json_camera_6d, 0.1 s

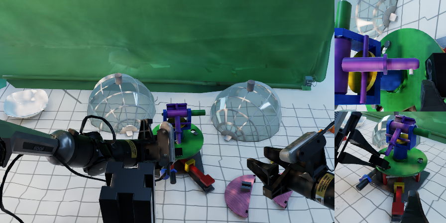R 188 93 734, -61 -28 74, 78 -40 49, 43. L 1 95 855, 61 7 79, 6 99 -13, 18. Camera 718, 0 -77 -64
{"right": {"position": [0.188, 0.093, 0.734], "rotation": [-0.160, -0.872, -0.463, 0.775, -0.402, 0.488], "gripper": 0.043}, "left": {"position": [0.001, 0.095, 0.855], "rotation": [0.788, -0.129, -0.602, 0.060, 0.989, -0.133], "gripper": 0.018}}

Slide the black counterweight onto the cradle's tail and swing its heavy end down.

{"right": {"position": [0.188, 0.093, 0.734], "rotation": [-0.159, -0.872, -0.464, 0.776, -0.401, 0.487], "gripper": 0.042}, "left": {"position": [0.002, 0.094, 0.854], "rotation": [0.784, -0.130, -0.607, 0.064, 0.989, -0.130], "gripper": 0.006}}
